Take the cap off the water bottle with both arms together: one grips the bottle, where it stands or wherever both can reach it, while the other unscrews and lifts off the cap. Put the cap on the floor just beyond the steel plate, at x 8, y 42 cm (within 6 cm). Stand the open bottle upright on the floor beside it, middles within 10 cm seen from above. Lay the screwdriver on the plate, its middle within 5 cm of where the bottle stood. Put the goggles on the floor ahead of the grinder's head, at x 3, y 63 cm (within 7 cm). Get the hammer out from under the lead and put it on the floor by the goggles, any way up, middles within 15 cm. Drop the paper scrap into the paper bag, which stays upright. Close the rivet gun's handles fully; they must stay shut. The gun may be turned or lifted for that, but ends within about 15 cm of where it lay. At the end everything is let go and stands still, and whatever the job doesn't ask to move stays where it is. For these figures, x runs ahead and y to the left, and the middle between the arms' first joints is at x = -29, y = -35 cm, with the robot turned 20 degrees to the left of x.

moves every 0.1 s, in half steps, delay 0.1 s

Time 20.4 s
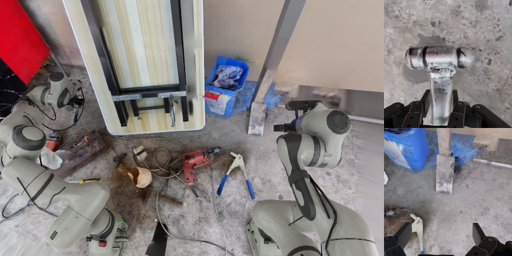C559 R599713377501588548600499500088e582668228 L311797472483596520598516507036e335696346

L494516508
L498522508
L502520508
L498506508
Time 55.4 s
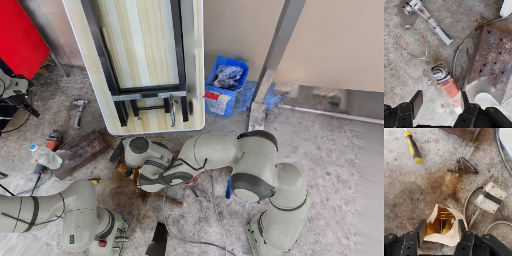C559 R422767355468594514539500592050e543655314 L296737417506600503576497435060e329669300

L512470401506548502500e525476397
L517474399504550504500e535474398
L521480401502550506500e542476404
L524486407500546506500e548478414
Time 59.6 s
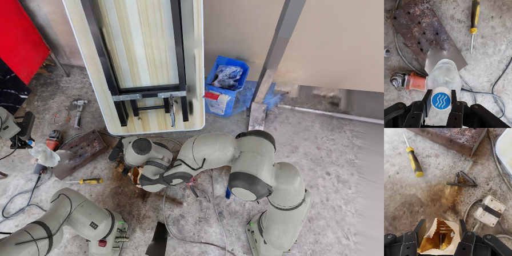C559 R415765358458589518539500592056e541656315 L310735373500600499507499400031e349660260

R457492524509500520500 L568494509
R457492524509500520506 L566498507
R457492522509500520500 L566496509
R457490522509502520508 L564494509
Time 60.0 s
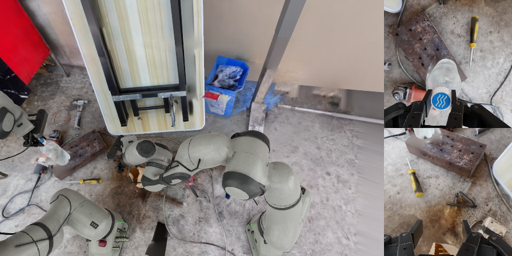C559 R407763363446581523539500592064e538660316 L324735375500600499507499400031e351660258

R455490522509502520500 L566494509
R455492522509500520506 L566496509
R455492524509500520500 L566496509
R457490526509500520506 L567496511
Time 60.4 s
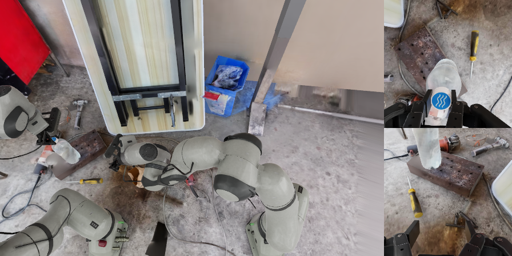C559 R398760367435571527539501592071e532664316 L337735377500600499507499400031e352659258

R457490522509500520500 L567494511
R457490522509500520507 L567494511
R455490524511502520500 L566496509
R457492522509502518512 L560496509
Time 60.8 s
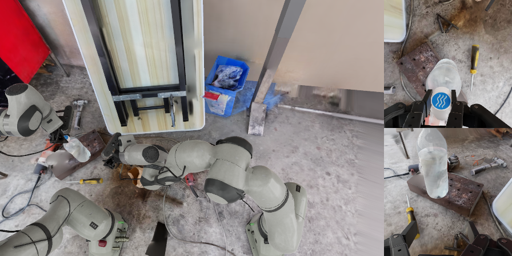C559 R390758371426559531539501592079e526671316 L351735379500600499507499400031e352658259

R463492518509500516507 L550496508
R473492517507500512507 L538494506
R487494515504500506500 L522496505
R486496505502500504500 L520496505
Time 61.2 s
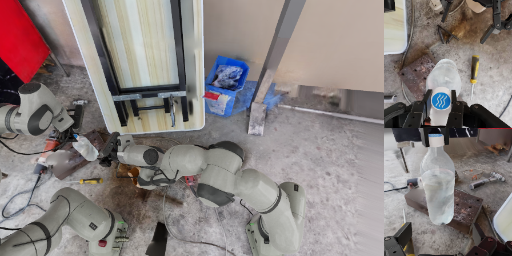C559 R384757375420550534539500592088e520677315 L360735380500600499507499400031e352657260

R484496505504500506500 L520496505
R484498509504500508500 L524496505
R486500507504500506500 L518496503
R488496507502502504500 L514496503
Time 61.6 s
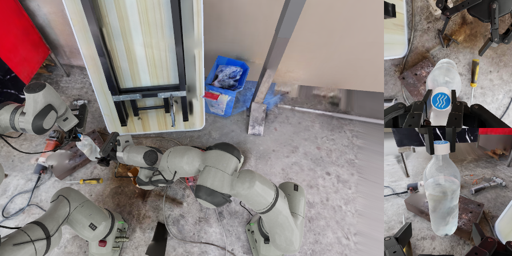C559 R382756375418546534539500592088e518680315 L364735381500600499507499400031e352657261

R488494509502502504500 L514496503
R486498505 L516496505
R488500507504500504500 L514496505
R494498506 L508494504
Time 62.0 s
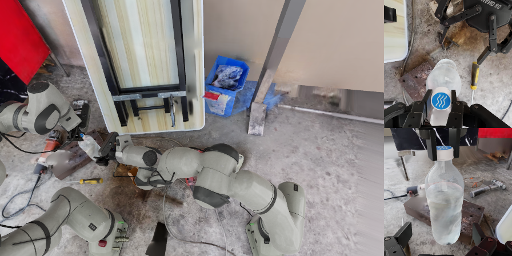C559 R380755376417544535539501592088e517682315 L367735381500600499507499400031e353656262

L504496502
L500496500
L500496500
L500496500
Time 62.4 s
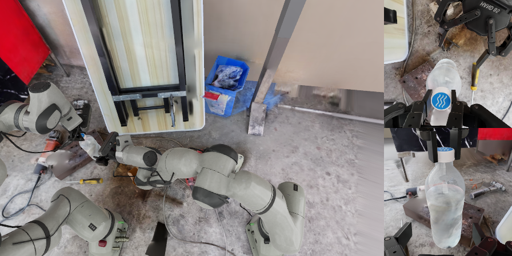C559 R379755377417543536539500592088e517683315 L367735381500600499507499400031e353656262

L500496500
L502496500
L500496500
hold
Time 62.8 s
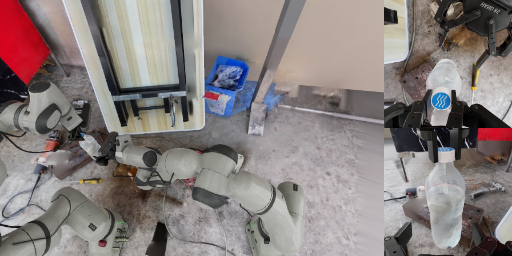C559 R379755377417542536540500592088e516683315 L368734382500600500507500400031e353656262

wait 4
R482508509
R467518520
R457522524
R459520522
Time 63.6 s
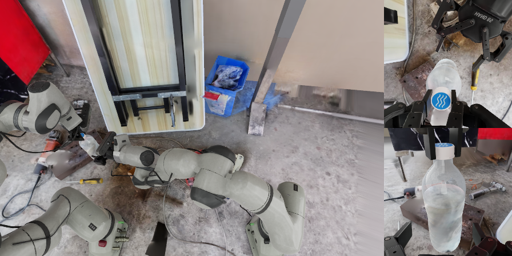C559 R375758379417543536540499592088e515687316 L367734381500600500507500400031e353656262

R476508511
R478506509
R480508509
R474512511
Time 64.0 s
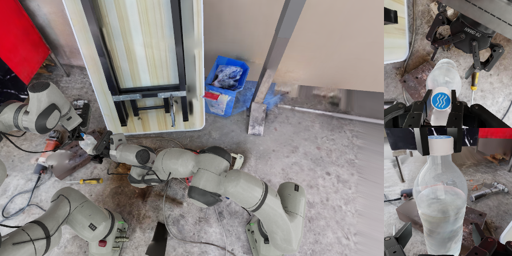C559 R370760382417543536540500592088e513695319 L367734381500600500507500400031e353656262

R484506507
R488504505
R490502504
R486506507
